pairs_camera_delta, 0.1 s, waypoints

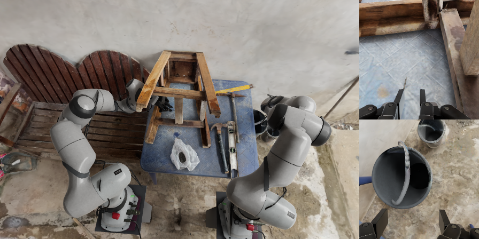R 651 -2 1416, 4 28 96, 42 87 -27, 70. L -65 -77 1413, 66 40 63, -9 88 -47, 24. Camera 1292, 2 -45 -89

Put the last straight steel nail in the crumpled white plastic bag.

R: position x=+0 y=+0 z=-1 rotation rx=-0.2 ry=-0.6 rz=+0.1 grip=+1 | L: position x=+12 y=-11 z=+26 rotation rx=+0.7 ry=+0.2 rz=+4.5
